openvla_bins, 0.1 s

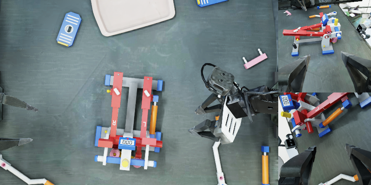R 137 69 747, -71 23 66, 38 -67 64, 53. L -239 70 674, 91 18 38, -18 98 -5, 58. Camera 871, 2 -3 -100

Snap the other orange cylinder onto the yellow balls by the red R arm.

131 128 125 140 121 121 255 128 128 128 128 128 128 254
